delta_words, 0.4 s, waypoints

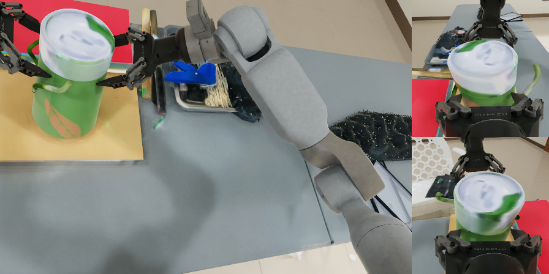R 16 582 453, -80 59 -6, -6 2 100, 95. L -74 576 440, 78 60 17, 21 0 -98, 95. Camera 811, 35 81 47, 92 -40 0

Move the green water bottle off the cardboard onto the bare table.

R right 45 up 19 near 33 tipaway 1 cw 1 tipleft 1 close 11 L right 71 up 15 near 28 tipaway 1 cw 4 tipright 1 close 11
